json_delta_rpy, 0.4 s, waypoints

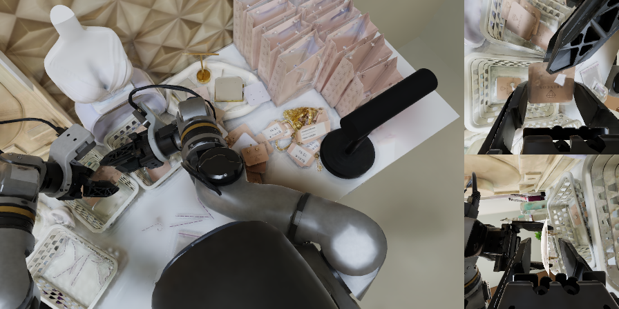R 343 80 121, 24 93 -29, -14 -26 -96, 37. L 329 110 111, -9 -47 -88, -87 -39 30, 55. Camera 49 6 743, 29 -18 -94, -54 -84 0

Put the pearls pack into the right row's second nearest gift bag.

{"right": {"position": {"x": -2.1, "y": 1.9, "z": -1.3}, "rotation": {"roll": 0.1, "pitch": 1.2, "yaw": 0.2}, "grip": 0.11}, "left": {"position": {"x": 0.0, "y": -0.1, "z": 0.1}, "rotation": {"roll": 0.0, "pitch": 0.0, "yaw": 0.1}, "grip": 0.63}}
